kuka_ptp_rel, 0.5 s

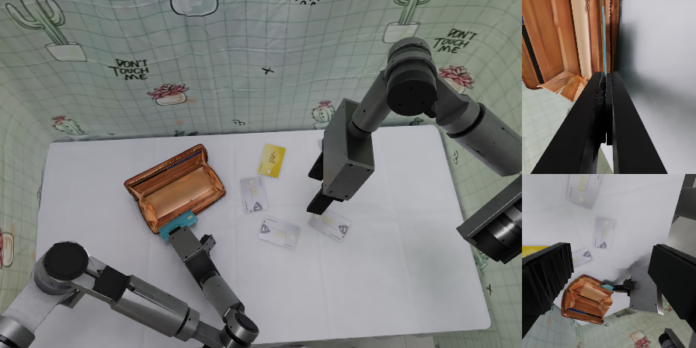R joints -23 80 -120 85 67 -106 -7, 420 -103 197, -23 28 -93, -94 17 28, 70. L joints 8 94 17 -85 -43 115 -62, 387 188 40, 67 50 -56, -49 -27 -83, 1. Camera 190 14 832, 39 -2 -92, -5 -100 0

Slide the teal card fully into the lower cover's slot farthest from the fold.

R: GRIP(70.2)
L: PTP_REL {A1 -0.04, A2 -0.74, A3 0.19, A4 -0.33, A5 0.22, A6 -0.43, A7 0.13}
L: GRIP(0.0)
